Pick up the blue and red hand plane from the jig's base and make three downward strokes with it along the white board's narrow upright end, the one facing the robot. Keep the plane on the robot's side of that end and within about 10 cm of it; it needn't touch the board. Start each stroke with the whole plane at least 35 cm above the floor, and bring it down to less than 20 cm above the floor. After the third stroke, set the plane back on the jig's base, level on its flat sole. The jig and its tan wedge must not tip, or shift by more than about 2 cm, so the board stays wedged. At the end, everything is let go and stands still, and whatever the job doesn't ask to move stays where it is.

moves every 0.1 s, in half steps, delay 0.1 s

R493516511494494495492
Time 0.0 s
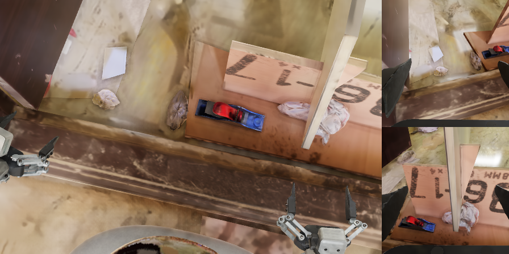C578 R559761283508525597600502492092e550710127 L434767310535560572590499457093e393710168

R484532522488488489493
R477544532487484485487e572544528
R472552536484480484491e580550536
R475542529488484487494
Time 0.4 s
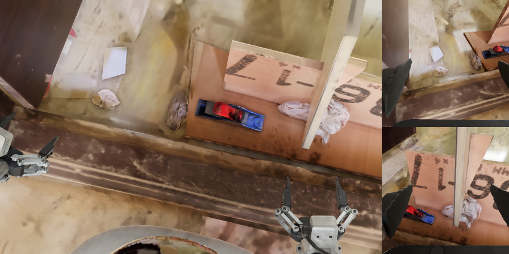C578 R556768287502533594600493500082e557716131 L434767310535560572590499457093e393710168

R476538531488486487491
R473550536483482485492
R479538532488484489494
R479538532488484487491
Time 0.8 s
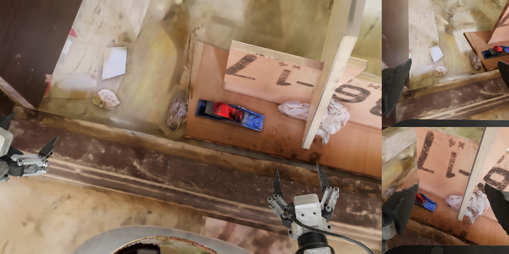C578 R552778293495543590598484513073e566726139 L434767310535560572590499457093e393710168

R473552534483480485492
R478536530490484488494
R480538529488486487500
R474554531483482485500
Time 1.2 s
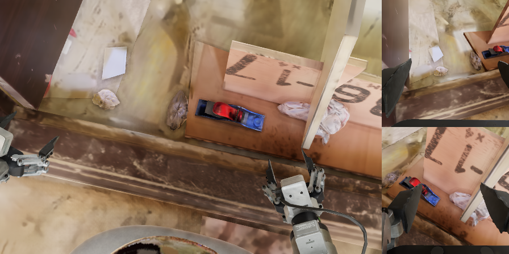C578 R547787299490553584594477526065e574734149 L434767310535560572590499457093e393710168

R480534531490484488500
R482540529488484487500
R475554533482480483500
R482536529488486487500
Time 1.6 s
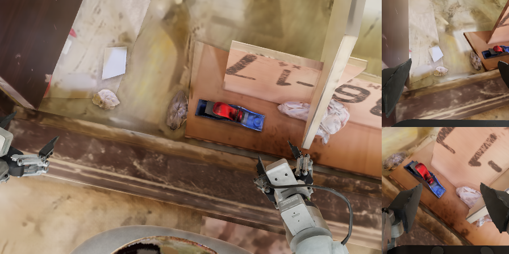C578 R543796304486564576587471540064e580742161 L434767310535560572590499457093e393710168

R482538529488486489500
R477552532483480485500
R484538530488484487500e479538559
R483538533488486489500e422552545
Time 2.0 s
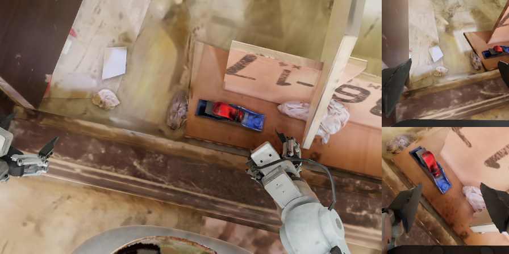C578 R539805310484573567578467553064e583748177 L434767310535560572590499457093e393710168

R477552534481484487500
R483540533487488492500
R485538534488488489500
R482554535483482485500e476524583
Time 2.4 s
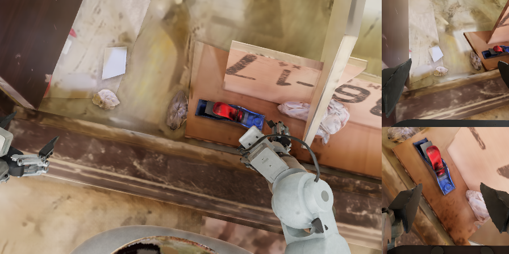C578 R536814316485580558569467565064e573756188 L434767310535560572590499457093e393710168

R479540534486486490500
R484542534486486490500
R482554537481482485500
R487542533486486488500e474508571
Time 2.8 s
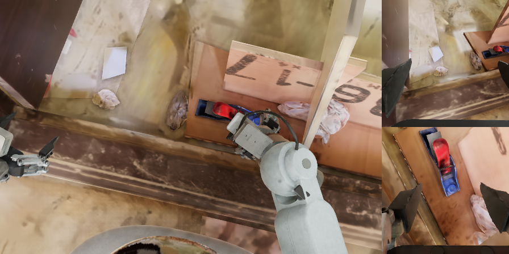C578 R532823322486588546557469576064e571759203 L434767310535560572590499457093e393710168

R487542533486484488500e467506569
R484552530481482487500
R489538533488486487500
R493534523488488489500
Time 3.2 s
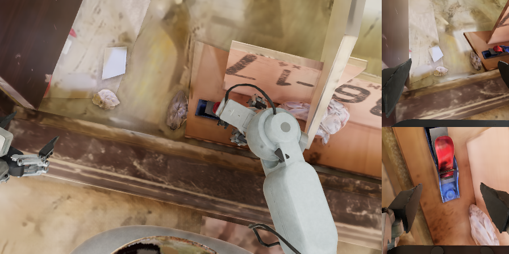C578 R530832329490593535545472585064e567760220 L434767310535560572590499457093e393710168

R493536517486486490500
R494528521488488489500e477492555
R495524516491490490500e478492545
R492516507493494498500
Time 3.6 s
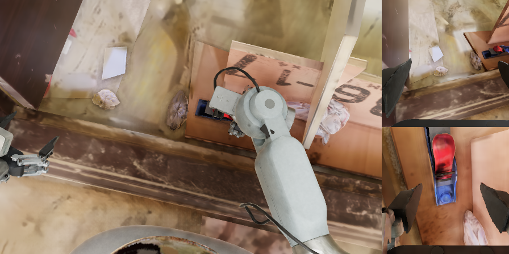C578 R529838333495596527535476591064e565758231 L434767310535560572590499457093e393710168

R499514504492494496500
R499514504492492494500
R495512506493492492500
R497514505491492492500
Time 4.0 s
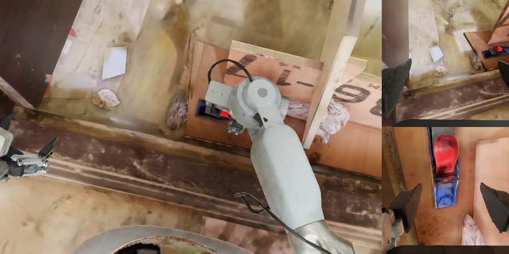C578 R528840334497597522530480593064e563756237 L434767310535560572590499457093e393710168

R497514505492492494500
R500512506494492494500
R498508501495496497500
hold
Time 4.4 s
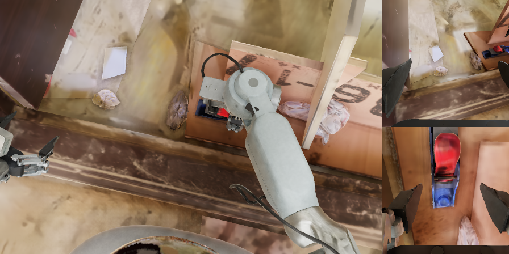C578 R528843335500598517524483595064e561754242 L434767310535560572590499457093e393710168

hold
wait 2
R499520503
R499542503498500501500
R500556500494502500500
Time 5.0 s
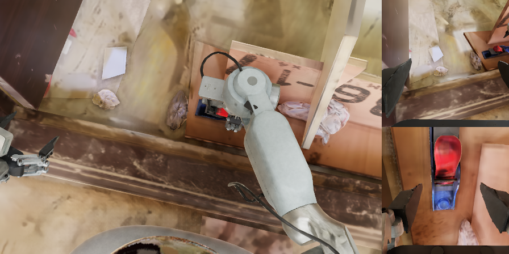C578 R528846336500599517524484596064e560754244 L434767310535560572590499457093e393710168

R502558499494502500500
R503558501492500500495
R503560497488500502495e495468558
R506544498490500501491
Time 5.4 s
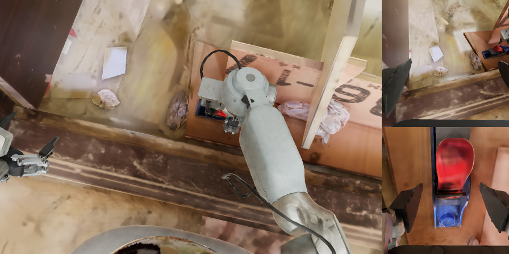C578 R526857336498599511525490596062e555751250 L434767310535560572590499457093e393710168

R519528500491498497493
R510514499495500497460
R518504505500498494460
R506502500499500498460
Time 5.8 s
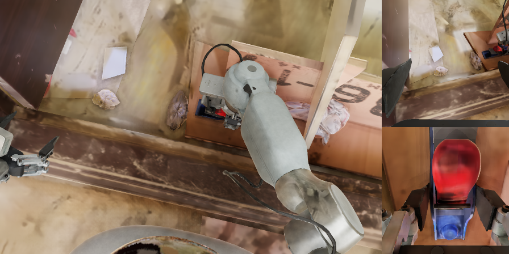C578 R527861336497600506525494597045e557745259 L434767310535560572590499457093e393710168

R504504499499500498460
R506504498501500497460
R506502498501500497460
R505482496506500498490
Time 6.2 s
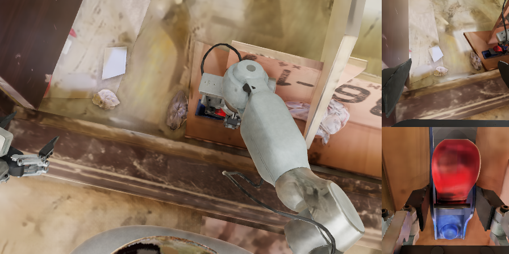C578 R527861336498600506525494597044e558745258 L434767310535560572590499457093e393710168

R506460492510500497490
R503422476515500495490
R492392469523500495490
R484382455526496496490
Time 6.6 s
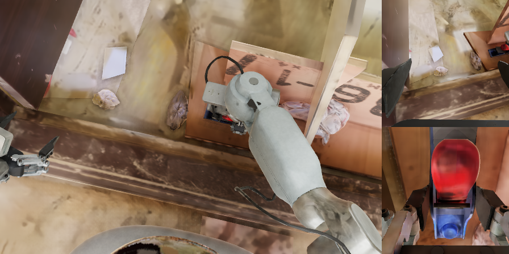C578 R532853331504599513527486595044e567750248 L434767310535560572590499457093e393710168

R485386444523496499490
R485388438520502504490
R500386446523500501490e491528377
R503384451525500500490
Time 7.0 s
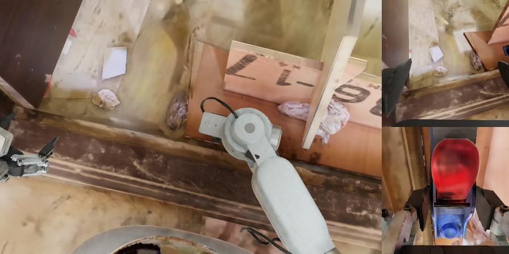C578 R534833319509596528524471593044e572758223 L434767310535560572590499457093e393710168

R505386448523500499490
R514382458523498499490e510498411
R520380464523498501490e507494414
R531382471525498499490
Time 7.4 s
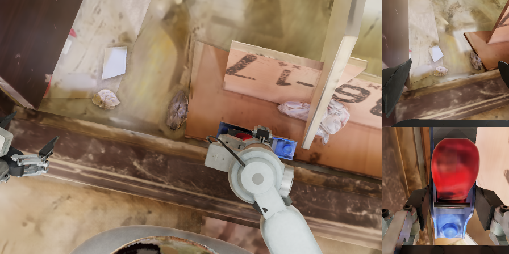C578 R539812309512590542523457587044e573758203 L434767310535560572590499457093e393710168

R538382480525498499490
R544382488525498499490e502488434
R551382495523496499490e483492434
R552388498523498501490
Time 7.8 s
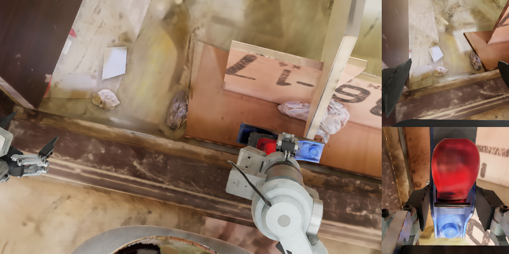C578 R549791304514583555520444580044e577755189 L434767310535560572590499457093e393710168

R558386503525498500490
R549404503520498498490e494492466
R537420505516498499490e474502479
R512456505509500503490
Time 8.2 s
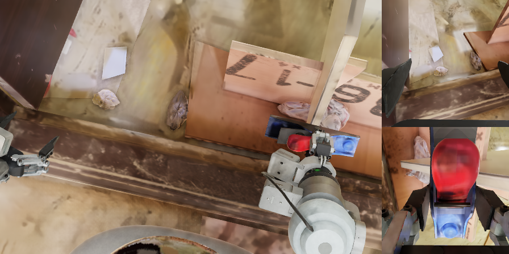C578 R561773304514575565518434573044e578753180 L434767310535560572590499457093e393710168

R501478504
R491488505
R491488505
R491488505
R491488505
R493490504
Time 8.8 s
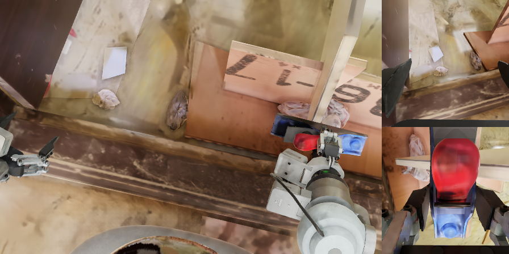C578 R562770304514573566518432571044e576753179 L434767310535560572590499457093e393710168

R495492504
R497496503
hold
hold
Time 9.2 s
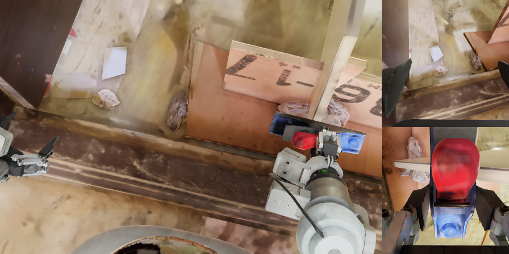C578 R561769304513573567518432571044e576753179 L434767310535560572590499457093e393710168

hold
R503524497
R505548496
R508574487
R508582487e467492456
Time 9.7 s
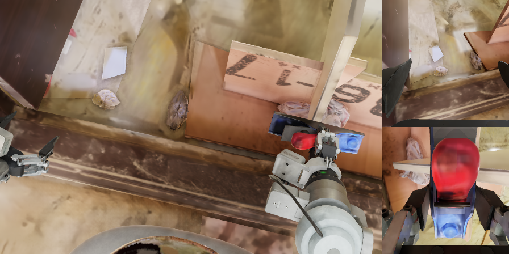C578 R562774305513572569518430569044e574752175 L434767310535560572590499457093e393710168

R508584487e464492459
R507562487
R507562487
R508568491
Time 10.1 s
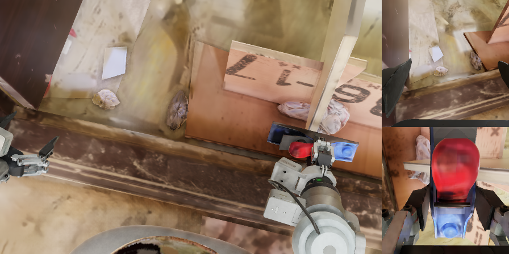C578 R563787304513572568518431570044e570750168 L434767310535560572590499457093e393710168

R508584485
R507564487
R505562490
R506570492
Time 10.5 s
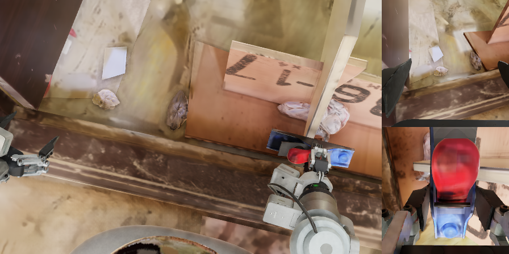C578 R564799303513572568518431570044e568749165 L434767310535560572590499457093e393710168

R506584486
R503564484e509496495
R502562487e510496499
R505570490
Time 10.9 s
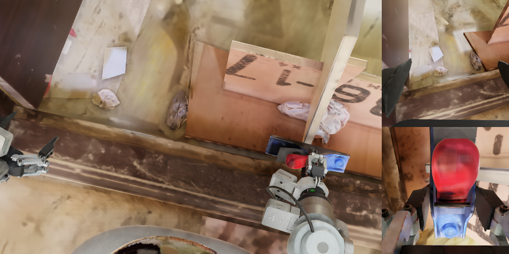C578 R565811302513572568519431570044e567748164 L434767310535560572590499457093e393710168

R508582487
R505560488
R503560491
R505568494
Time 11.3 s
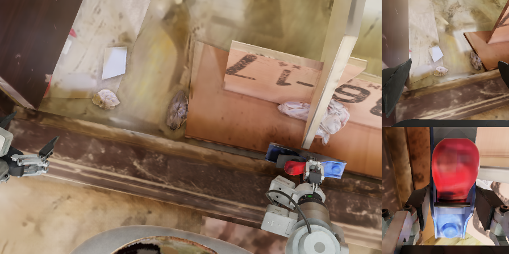C578 R566824300513572568518431570044e567749164 L434767310535560572590499457093e393710168

R507582487e509506514
R505560488e514502512
R502510493
R501472502
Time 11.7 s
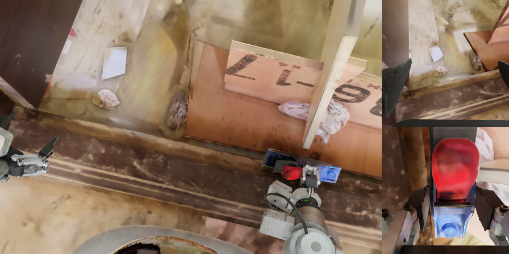C578 R566835299513573567519432570044e568749166 L434767310535560572590499457093e393710168

R494430508
R494406506
R493384511
R491376511
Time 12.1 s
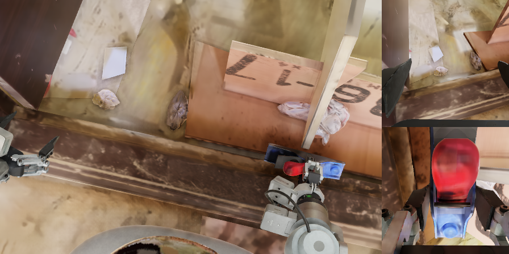C578 R565821300513573567519432571044e570748165 L434767310535560572590499457093e393710168

R489374512
R490372514
R493370517
R493370517e496520533
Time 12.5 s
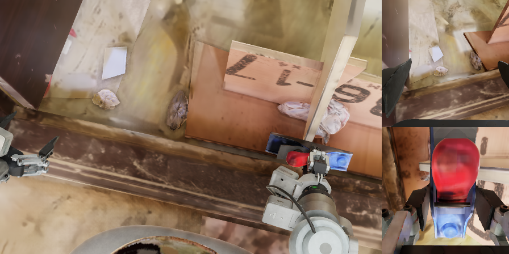C578 R563797301513574566519433572044e574748167 L434767310535560572590499457093e393710168

R492378515e486526542
R490384514
R493412513
R497436511
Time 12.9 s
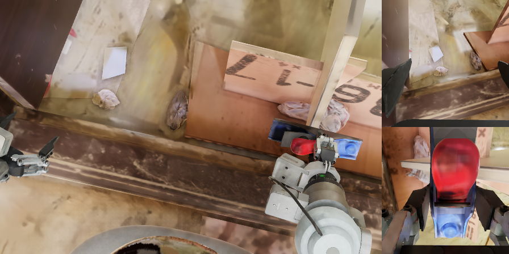C578 R562775303513573567518432571044e574752174 L434767310535560572590499457093e393710168

R500496500e481506500
R503538497e473496469
R507574487
R507584487
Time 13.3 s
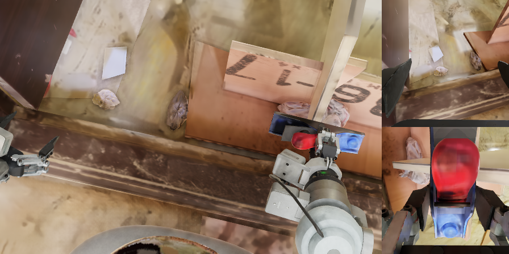C578 R562774305513571569518430569044e572753175 L434767310535560572590499457093e393710168

R508584487
R505562488
R507562487
R506568492
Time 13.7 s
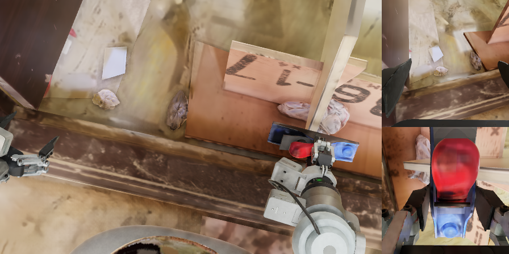C578 R563787304513572568518431570044e570750168 L434767310535560572590499457093e393710168

R508584487
R507564487
R507562487
R505570490
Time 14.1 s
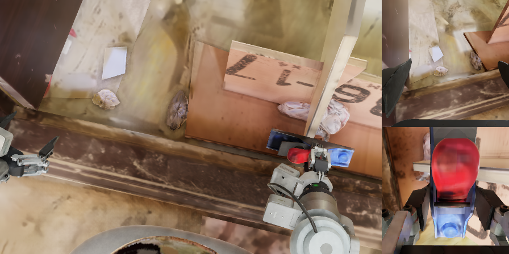C578 R564799303513572568518431570044e568749165 L434767310535560572590499457093e393710168

R506584486
R504564486e510496497
R505562488e513496500
R506570492
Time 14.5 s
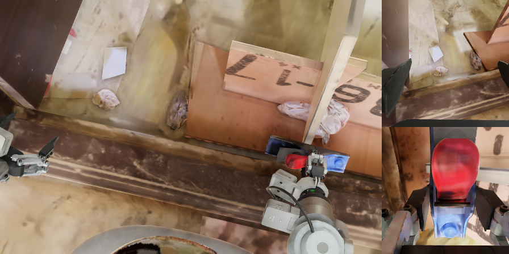C578 R565811302513572568519431570044e567748164 L434767310535560572590499457093e393710168

R507582487
R505560488
R503558491
R505566494
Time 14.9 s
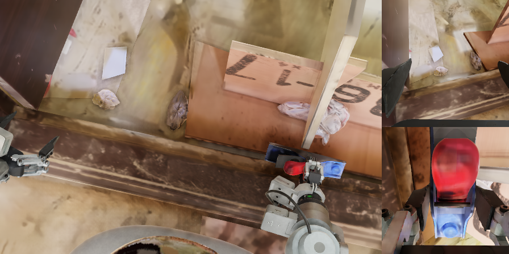C578 R566824300513572568518431570044e567749164 L434767310535560572590499457093e393710168

R505582490e509506514
R505562488e514502512
R504510492
R500470500
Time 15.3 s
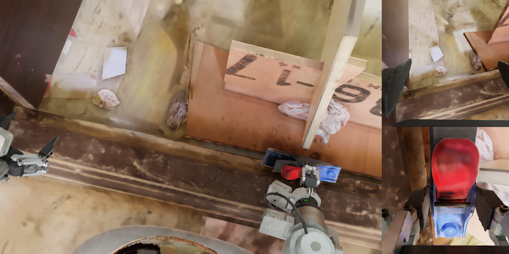C578 R566835299513573567519432570044e568750166 L434767310535560572590499457093e393710168

R494430506
R494408506
R493386511
R492376513
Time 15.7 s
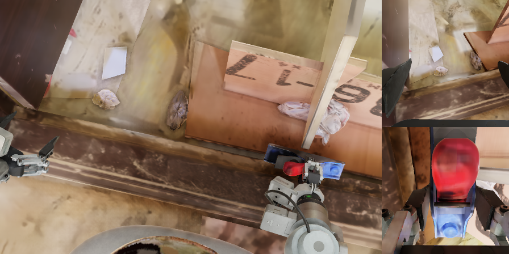C578 R565821300513573567519432571044e570748165 L434767310535560572590499457093e393710168

R490372514
R490372514
R492370515
R492370515e496520533
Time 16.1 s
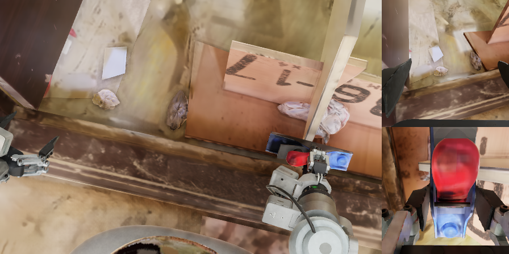C578 R563797301513574566519433571044e574748167 L434767310535560572590499457093e393710168

R493376517e486526542
R490384516
R493414513
R497438509
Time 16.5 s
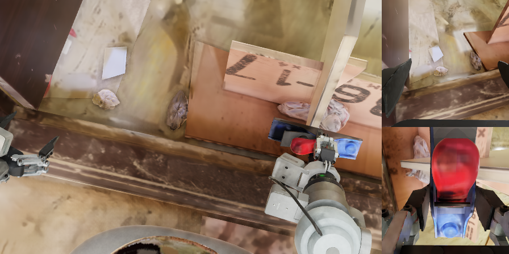C578 R562775303513573567518432571044e574752174 L434767310535560572590499457093e393710168

R500496500e484506501
R504536499e474498470
R507572489
R508584487
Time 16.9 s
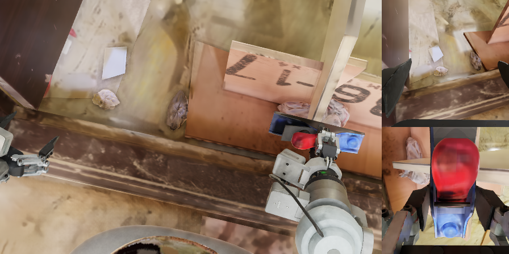C578 R562774305513571569518430569044e572753175 L434767310535560572590499457093e393710168

R508586485
R507562487
R505562488
R506568494
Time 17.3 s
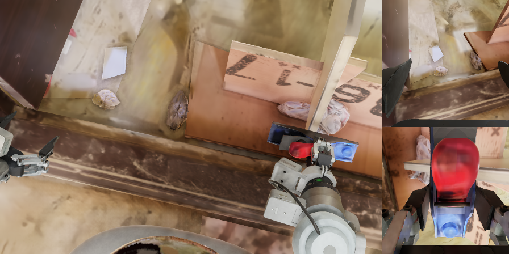C578 R563787303513572568518431570044e570750168 L434767310535560572590499457093e393710168

R508584485
R506564486
R507562487
R506568492
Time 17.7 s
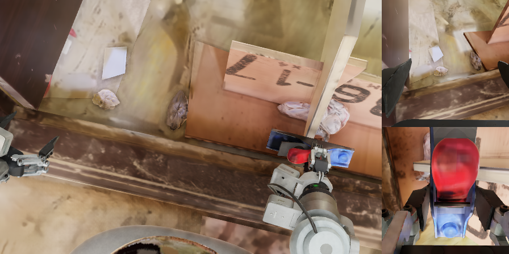C578 R564799303513572568518431570044e568749165 L434767310535560572590499457093e393710168

R506584486
R504564486e510496497
R505562488e513496500
R506570492
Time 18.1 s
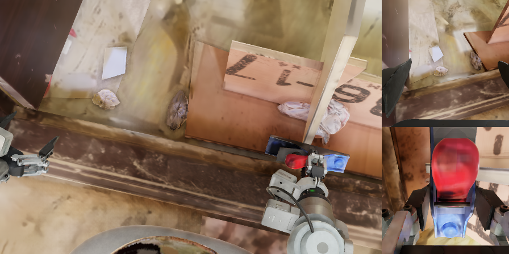C578 R565811301513572568519431570044e567748164 L434767310535560572590499457093e393710168

R507578489
R505560488
R503550491
R503544495
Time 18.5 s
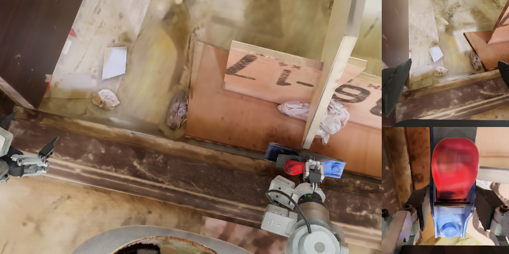C578 R566823300513572568518431570044e567749164 L434767310535560572590499457093e393710168

R502544493e513502508
R501536496e515500508
R505528496
R505522496
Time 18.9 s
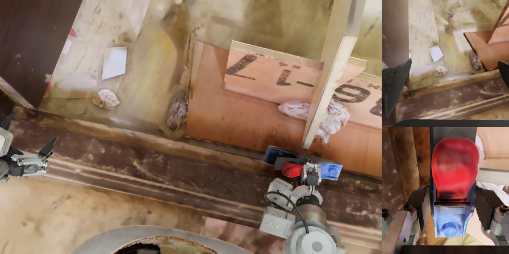C578 R566830300513572568519431570044e568749165 L434767310535560572590499457093e393710168

R503520495
R501520496
R499520496
R499520496
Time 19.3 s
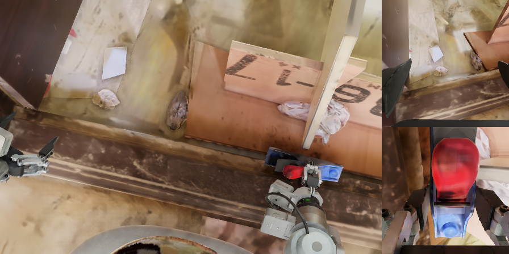C578 R567834299513572568518431570044e568749166 L434767310535560572590499457093e393710168

R501514497e513500507
R499508498e514498504
hold
hold
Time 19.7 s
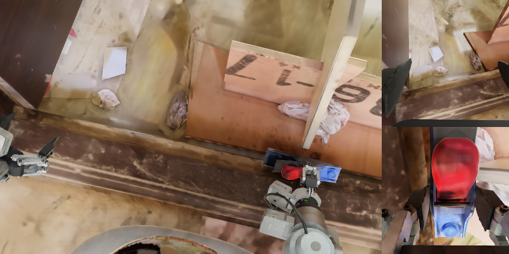C578 R566835299513573568519431570044e569749166 L434767310535560572590499457093e393710168

R504502499
R504502499
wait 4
R476504503492500502490
R451508505484500503490
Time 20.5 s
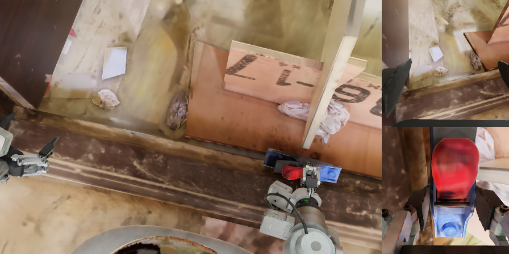C578 R566836299513574566519432571044e569750168 L434767310535560572590499457093e393710168

R429504514481500506490
R420500519481502506490
R431498520483502505490
R431504526482500508490
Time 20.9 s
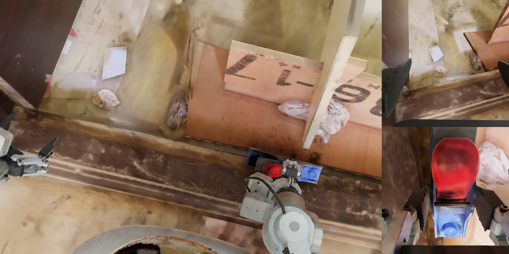C578 R554838300512583555521444580044e565755176 L434767310535560572590499457093e393710168

R436510529477500507490
R446506529480502504490
R452510540480502504490
R454518546477500507490
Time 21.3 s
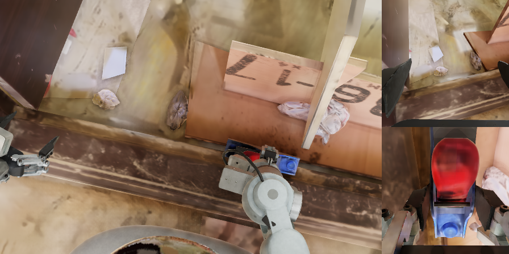C578 R542839305509591541524458587044e561760191 L434767310535560572590499457093e393710168

R462514545481500506490
R471520549483500505490e497504597
R472530551478500505490e499496611
R476528551478500505490
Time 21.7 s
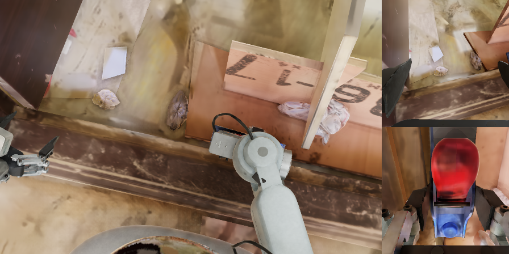C578 R536842315505596528526472592044e558762211 L434767310535560572590499457093e393710168

R476532551479500507490
R476546545475500508490
R483544539477500505490e495468611
R489542524478500505490e503464597
